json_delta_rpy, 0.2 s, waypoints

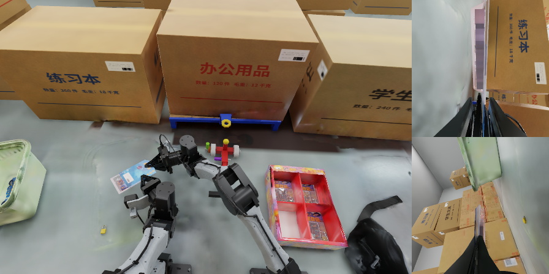R 355 303 134, -35 94 -1, -25 -10 -96, 2. L 285 298 150, 71 66 -23, 22 10 97, 19. Camera -57 55 863, 62 2 -79, 5 -100 1

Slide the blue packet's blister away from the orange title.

{"right": {"position": {"x": -0.4, "y": -0.3, "z": -1.0}, "rotation": {"roll": -0.2, "pitch": 0.7, "yaw": -0.2}, "grip": 0.00}, "left": {"position": {"x": 6.4, "y": 4.0, "z": -3.1}, "rotation": {"roll": 0.5, "pitch": 0.8, "yaw": -0.6}, "grip": 0.21}}
